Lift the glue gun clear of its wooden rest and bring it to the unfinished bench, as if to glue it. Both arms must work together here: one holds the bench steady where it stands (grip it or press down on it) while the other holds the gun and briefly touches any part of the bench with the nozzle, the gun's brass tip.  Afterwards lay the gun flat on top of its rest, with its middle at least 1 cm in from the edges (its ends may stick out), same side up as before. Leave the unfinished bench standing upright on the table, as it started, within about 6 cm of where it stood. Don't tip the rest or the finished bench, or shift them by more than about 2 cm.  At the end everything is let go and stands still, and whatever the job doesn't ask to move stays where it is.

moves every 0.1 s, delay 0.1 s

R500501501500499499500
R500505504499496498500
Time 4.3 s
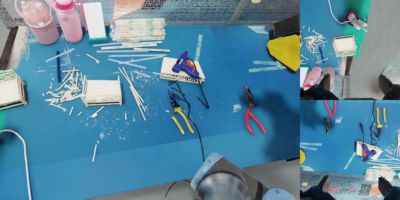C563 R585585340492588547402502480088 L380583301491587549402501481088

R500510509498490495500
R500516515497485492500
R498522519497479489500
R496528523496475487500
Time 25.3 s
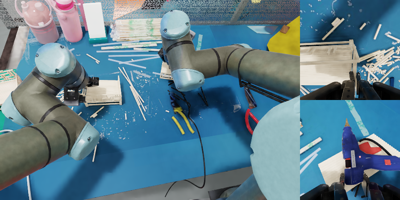C563 R539670371521594525580498440033 L455671348498594534400500495005

R501503500
R501504500
R500504500
R500504499
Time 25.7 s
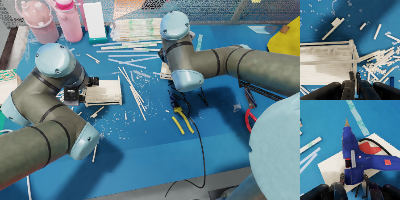C563 R539671371521594525580498440033 L455671348498594534400500495005

R500503499
R501503499
hold
hold
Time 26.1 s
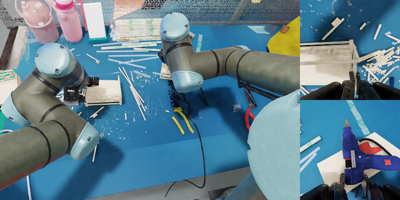C563 R539672371521594525580498440033 L455671348498594534400500495005

hold
hold
R500500500500500500521 L500499500500500500540
R500499499500500500521 L500499499500500500540
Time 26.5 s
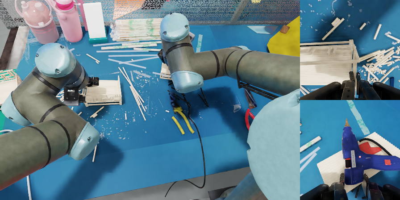C563 R540672371521594526580498440033 L455671348498594534400500495005

R500498499500500500521 L500497499500500500540
R499497499500500500515 L500496499500500500526
R498492499 L500493498500500500513
R497489499 L501491497
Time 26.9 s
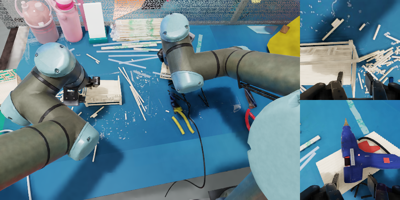C563 R540672371521594525580498440054 L454671348498594534400499495044

R497486498 L501487496
R496485498 L501487496
R496484497500500500534 L500486496500500500540
R496484498500500500534 L501486496500500500540
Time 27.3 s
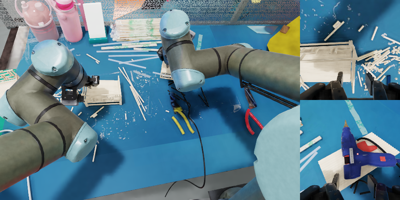C563 R539668370521595525580498440055 L455667346498594534400499495044

R496484497500500500532 L501485496501500500540
R496484498501500500519 L501485496501500499529
R496484497501500500506 L500486496500500500515
R497485498 L500487495
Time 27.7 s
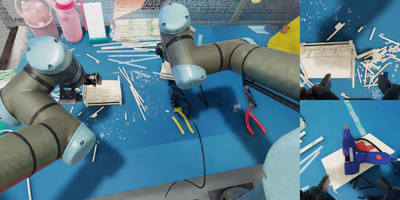C563 R538663368522595524580497440087 L455662345498594534400500495086

R496484497 L500486495
R496484498 L501485496
R497489498 L501490498
R498494500 L501495500
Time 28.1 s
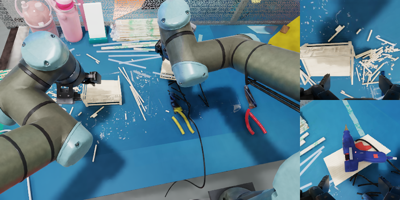C563 R537659367522594525580497440087 L455657343498594533400499495087

R499497500
R499498501
R499498501
R499498501
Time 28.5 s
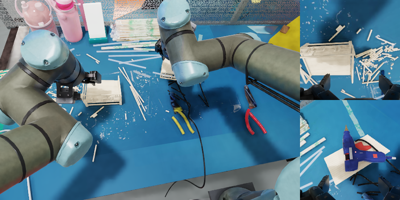C563 R537658367522594525580497440087 L455657343498594533400499495087

hold
hold
hold
hold
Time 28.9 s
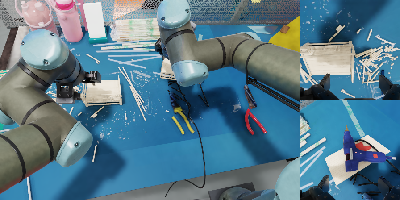C563 R536658367522594525580498440087 L455657343498594534400499495087

hold
hold
hold
hold
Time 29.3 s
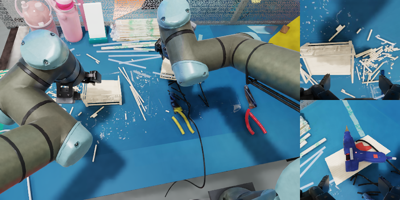C563 R536658367521594525580498440087 L455657343498594534400499495087

done
